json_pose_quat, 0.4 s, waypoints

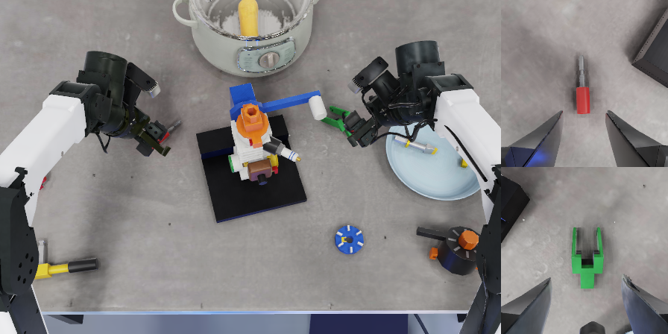R 455 -201 78, 36 34 -87, 66 -75 -2, 57. L 447 179 56, 30 -29 -91, -68 -73 1, 37. Camera 2 6 878, 41 -1 -91, -2 -100 0
{"right": {"position": [0.455, -0.201, 0.078], "rotation": [0.098, -0.904, -0.341, -0.236], "gripper": 0.057}, "left": {"position": [0.447, 0.179, 0.056], "rotation": [0.081, 0.909, -0.357, 0.198], "gripper": 0.037}}

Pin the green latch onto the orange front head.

{"right": {"position": [0.462, -0.196, 0.062], "rotation": [0.096, -0.904, -0.346, -0.230], "gripper": 0.056}, "left": {"position": [0.447, 0.180, 0.053], "rotation": [0.077, 0.910, -0.356, 0.195], "gripper": 0.036}}
